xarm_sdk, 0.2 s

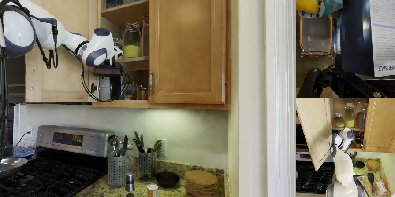R 832 195 650, 76 45 -47, -50 87 2, 87. Camera 18 -440 512, 91 42 1, 42 -91 1
arm.set_servo_cartesian([831.9, 194.6, 650.3, 177.9, 61.9, -151.7])
arm.set_gripper_position(845)

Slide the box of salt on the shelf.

arm.set_servo_cartesian([842.3, 200.3, 650.3, 180.2, 61.4, -150.3])
arm.set_gripper_position(850)
